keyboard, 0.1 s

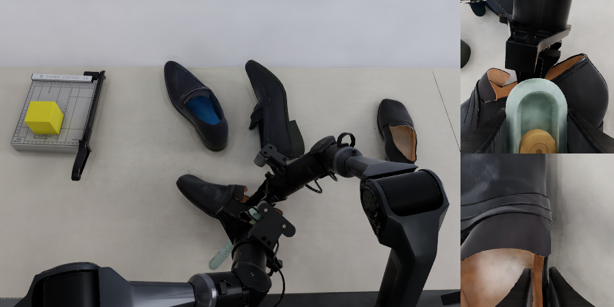R 82 819 303, -70 67 -25, 39 65 65, 13. L 75 750 233, 15 71 69, 72 40 -57, 42. Camera 859, 3 88 47, 100 -4 0

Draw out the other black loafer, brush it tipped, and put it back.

R> x13 L> a14 r1 w4 k1 q1 l1 x42
